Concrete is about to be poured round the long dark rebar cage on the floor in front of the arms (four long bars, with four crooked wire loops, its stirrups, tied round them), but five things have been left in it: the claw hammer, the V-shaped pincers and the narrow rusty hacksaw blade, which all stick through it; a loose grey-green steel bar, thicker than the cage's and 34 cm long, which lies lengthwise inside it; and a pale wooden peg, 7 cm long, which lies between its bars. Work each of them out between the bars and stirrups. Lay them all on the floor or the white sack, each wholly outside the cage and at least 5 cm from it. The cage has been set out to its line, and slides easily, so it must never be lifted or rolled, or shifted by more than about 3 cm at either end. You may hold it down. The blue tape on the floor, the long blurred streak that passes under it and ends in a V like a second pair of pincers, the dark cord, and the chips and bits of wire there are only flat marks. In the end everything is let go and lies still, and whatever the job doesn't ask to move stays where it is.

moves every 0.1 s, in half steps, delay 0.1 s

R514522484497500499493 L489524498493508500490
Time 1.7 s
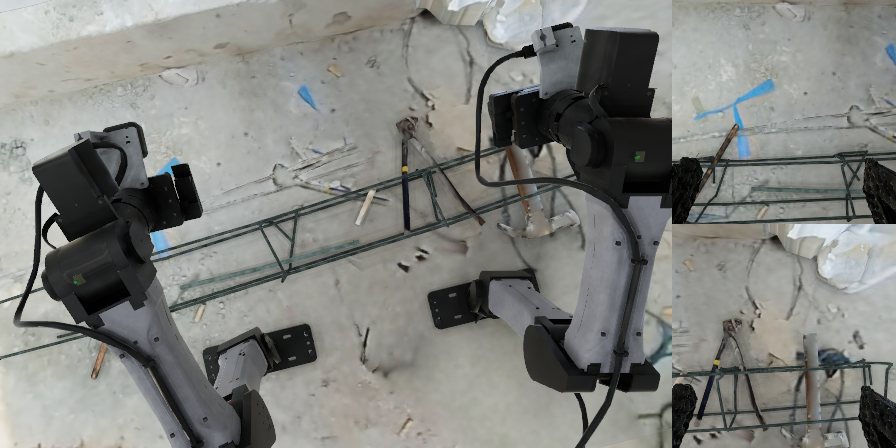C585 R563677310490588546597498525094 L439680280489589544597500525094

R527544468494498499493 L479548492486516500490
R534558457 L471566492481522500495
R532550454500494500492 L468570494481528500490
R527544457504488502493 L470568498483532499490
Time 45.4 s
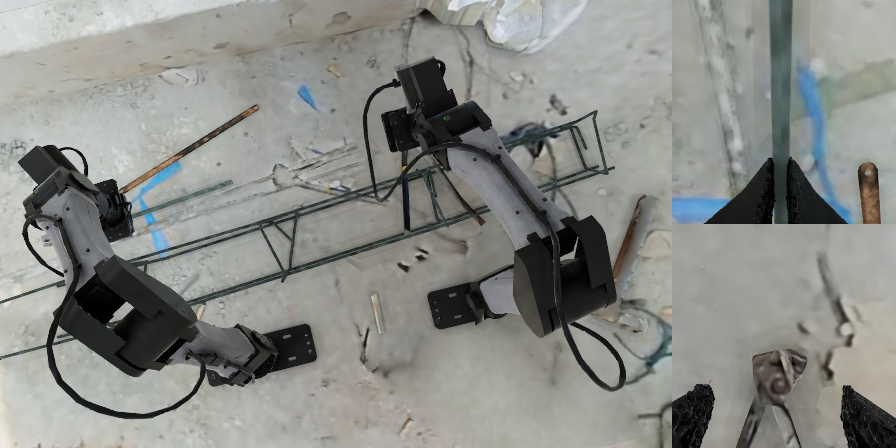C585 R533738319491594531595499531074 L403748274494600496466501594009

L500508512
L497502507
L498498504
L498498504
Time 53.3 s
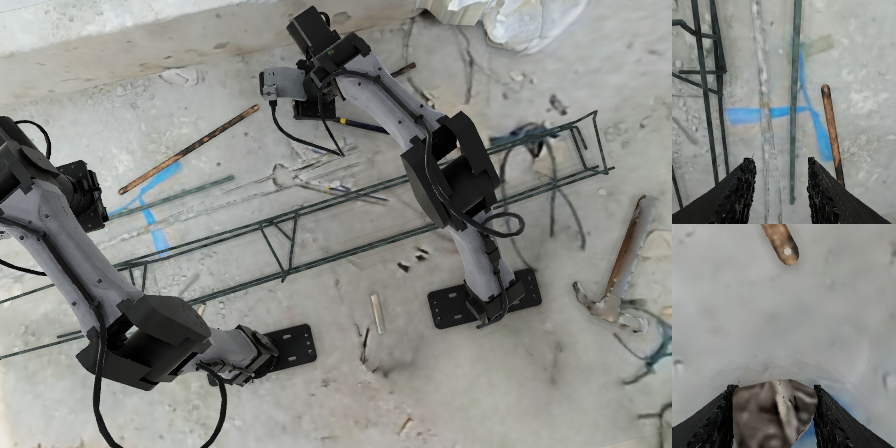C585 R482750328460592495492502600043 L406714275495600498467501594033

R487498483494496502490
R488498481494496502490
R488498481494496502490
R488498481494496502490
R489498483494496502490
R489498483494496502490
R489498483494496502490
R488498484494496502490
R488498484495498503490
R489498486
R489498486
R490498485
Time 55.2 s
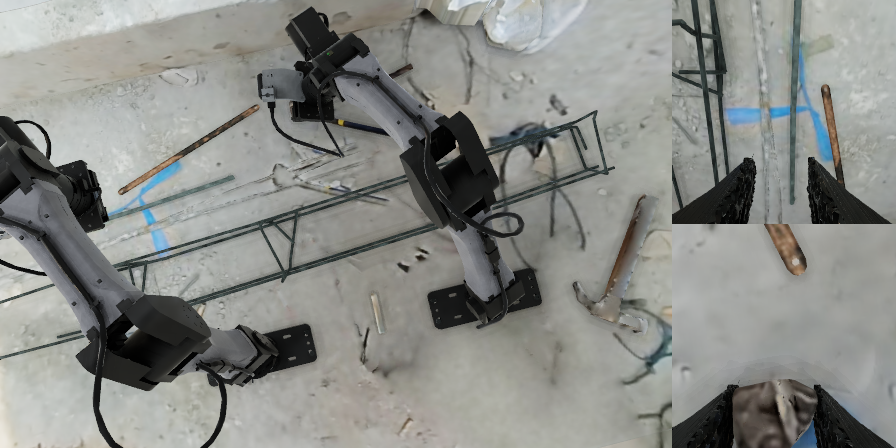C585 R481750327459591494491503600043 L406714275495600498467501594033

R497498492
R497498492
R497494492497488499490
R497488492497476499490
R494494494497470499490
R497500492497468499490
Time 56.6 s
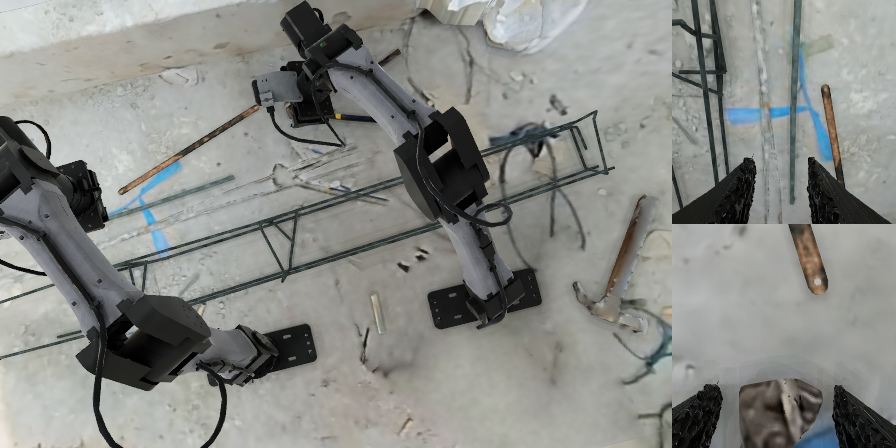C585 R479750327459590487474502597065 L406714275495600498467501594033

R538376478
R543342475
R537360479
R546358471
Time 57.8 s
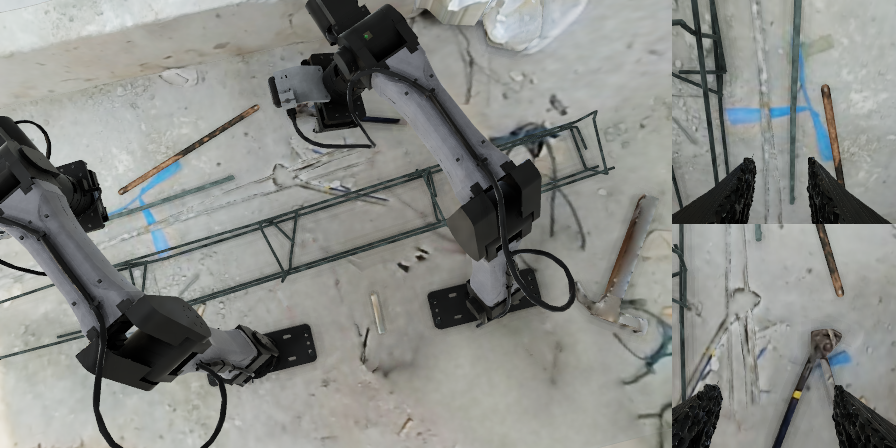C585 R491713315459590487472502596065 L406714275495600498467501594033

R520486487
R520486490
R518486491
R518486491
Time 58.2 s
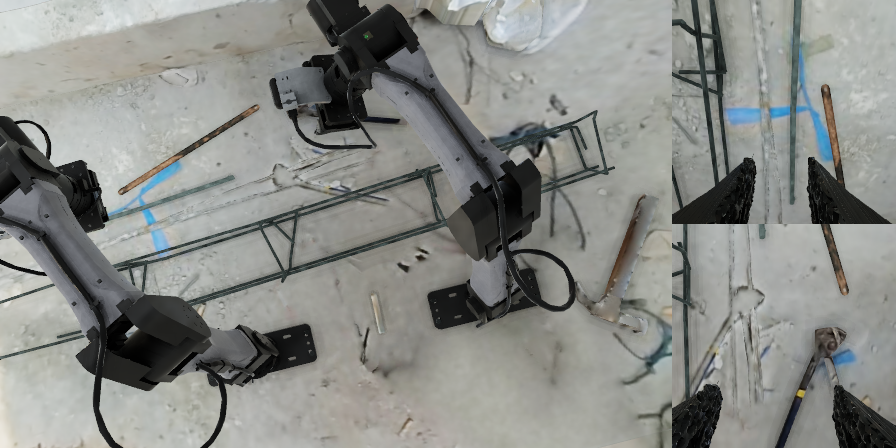C585 R491713314460590486472503596065 L406714275495600498467501594033

R518486491
R518486491
R518486491
R518486491
R518486491
R516486492
R510486494
R506486494
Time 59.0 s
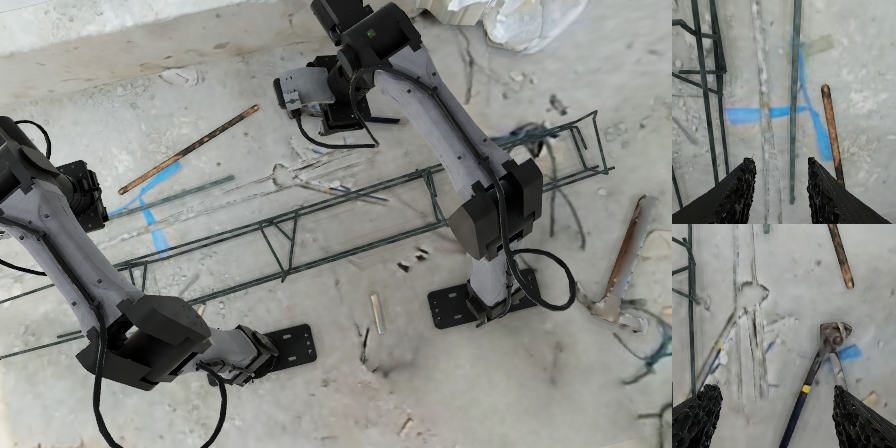C585 R493713314461591484473505596065 L406714275495600498467501594033

R502484496
R502484496
R501484497
R501484497
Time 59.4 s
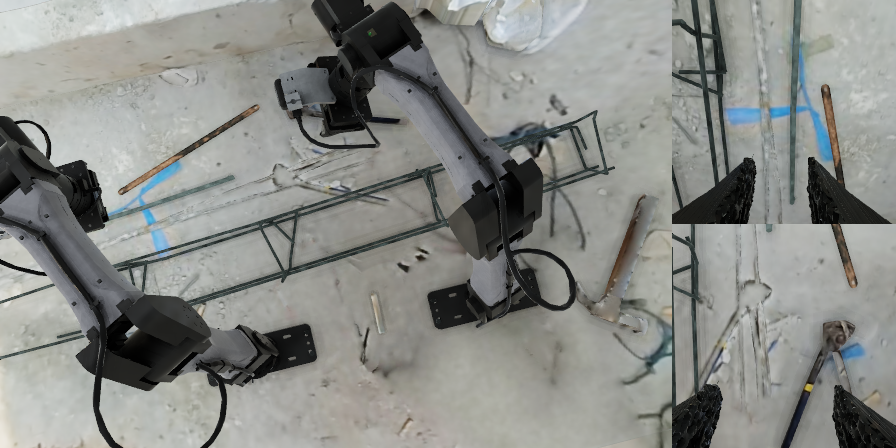C585 R494713313462591483473506596065 L406714275495600498467501594033

R501484497
R501484497
R501484497
R501484497
R501484497
R501486497
R500488500
R500494500
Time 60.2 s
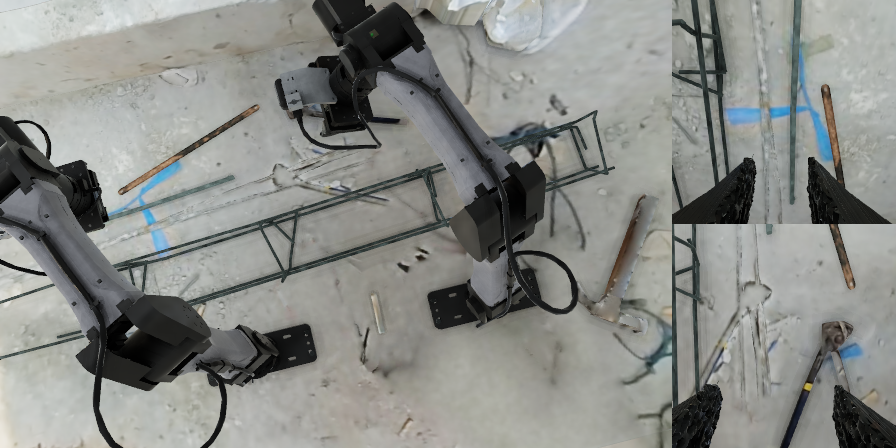C585 R494712313461591484473505596065 L406714275495600498467501594033

hold
hold
hold
hold
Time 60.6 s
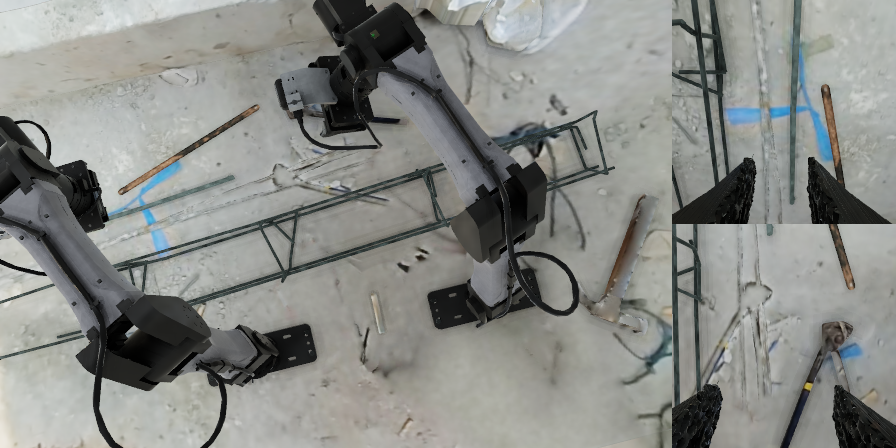C585 R494711313461591484473505596065 L406714275495600498467501594033

hold
hold
hold
hold
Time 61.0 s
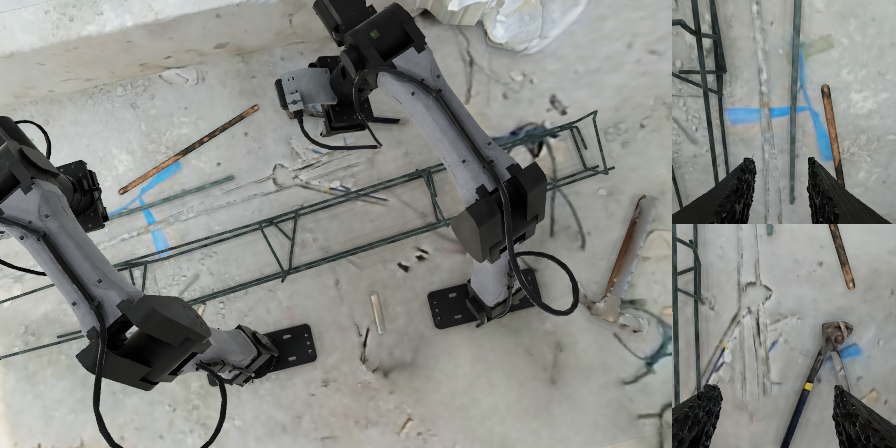C585 R494711313461591484473505596065 L406714275495600498467501594033

done
